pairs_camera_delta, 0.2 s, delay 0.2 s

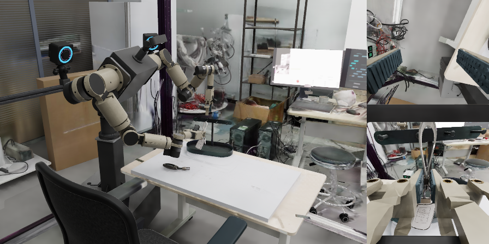R 117 65 1989, 45 -3 89, 88 19 -44, 10. L 175 -60 2317, -3 94 33, -31 30 -90, 76. Camera 884, 0 -94 -34

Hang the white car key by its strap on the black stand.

R: position x=-1 y=-3 z=+12 rotation rx=+0.2 ry=-0.6 rz=-2.6 grip=-10
